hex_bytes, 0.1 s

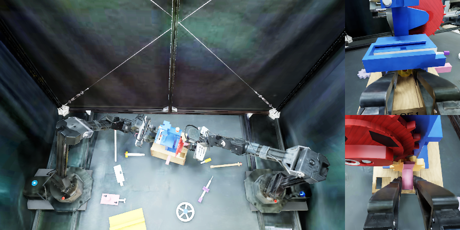R 100 1093 402, -69 69 21, 26 -3 96, 15. L -15 1100 438, 95 1 -30, -30 4 -95, 19. Camera 1231, 3 89 45, 100 -3 0

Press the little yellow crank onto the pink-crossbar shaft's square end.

800800800800800800FFF8007FE80E800800800E56
